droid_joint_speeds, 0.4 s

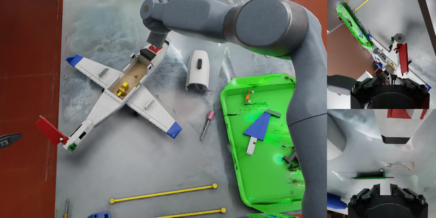R joints -142 -78 68 52 4 -16 -54, 741 -305 66, 43 -51 -75, 82 57 8, 21. L joints -12 -14 57 -75 98 -34 -74, 469 279 202, 15 -93 -34, 62 35 -70, 16. Camera 113 41 900, 38 -16 -91, -38 -92 0

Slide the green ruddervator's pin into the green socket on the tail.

[-0.25, -0.04, 0.01, -0.33, 0.00, 0.14, 0.12, 0.80, 0.00, 0.00, 0.00, 0.00, 0.00, 0.00, 0.00, 0.84]
